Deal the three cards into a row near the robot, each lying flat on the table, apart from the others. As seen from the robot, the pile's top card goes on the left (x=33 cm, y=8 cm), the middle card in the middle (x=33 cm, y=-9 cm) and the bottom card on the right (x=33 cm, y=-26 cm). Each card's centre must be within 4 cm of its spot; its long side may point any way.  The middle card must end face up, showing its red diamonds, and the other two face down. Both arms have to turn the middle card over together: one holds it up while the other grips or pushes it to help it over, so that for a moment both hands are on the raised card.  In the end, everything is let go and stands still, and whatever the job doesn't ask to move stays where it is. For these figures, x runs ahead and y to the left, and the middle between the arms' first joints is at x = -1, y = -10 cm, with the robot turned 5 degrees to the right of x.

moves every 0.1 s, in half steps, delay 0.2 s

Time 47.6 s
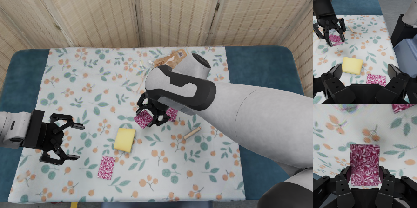C567 R483693313442577472566524429053e557572245 L440661285577564498498499400085e426551195

R511426442476530545490 L573556535502500452500
R511426440476530545490 L571554533502500452500
R511428440476530545490 L567554531502500452500
R511432442476532543490 L565550529502500452500
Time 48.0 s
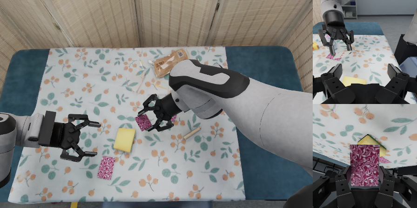C567 R484684307419553473544523413053e564569242 L454667289593538498499499400085e429555216

R510436446478532543490 L561546527502500452500
R510440450478534543490 L551538524502498454500
R510442450478534543490 L541532522502498456500
R510446454480532539490 L545528520503498470500
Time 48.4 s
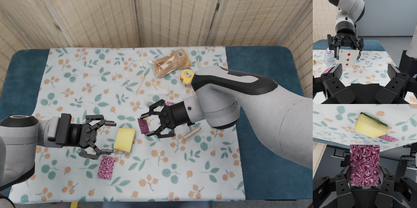C567 R485677301406529481523514404053e570568239 L465672291599514497498498400085e433563234

R510450458482530535490 L551524518505498482500
R510456464487526529490 L551516516504496490500
R507460468491522524490 L550506512504496494500
R505468474497516516490 L536502508506496498500
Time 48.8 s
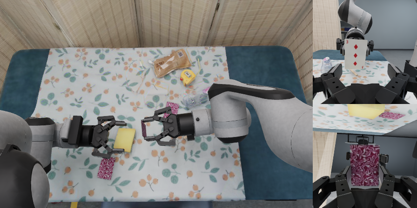C567 R486672298401510492509503400053e573568238 L472676293600502497497498400085e434570244

R505472478502514510490 L526502505
R503476484504510506490 L516506503
R503478486508508504490 L508506502504496502500
R503480488508506502490 L504508502504496502500
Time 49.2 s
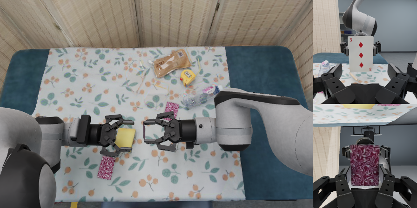C567 R487670295400501498502497400053e575567238 L478675294600499497497498400085e436571245

R503480488510506500490 L502508502504496502500
R503482488510504500490 L502508502504496502500
R503484488508504500490 L502508502504496502500
R502490492 L502508502504496502500
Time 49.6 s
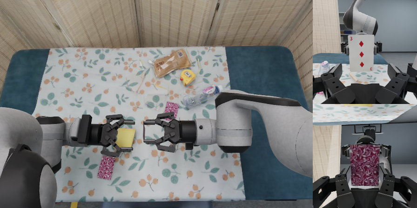C567 R487669295400500500500498400053e575567237 L478675294600499497497499400085e436571245

R502494496 L500506500
hold
hold
hold
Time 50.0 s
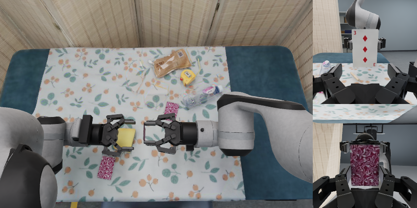C567 R487667293400500502498500400053e574565234 L479676294600500498498500400085e436571245

hold
hold
hold
hold
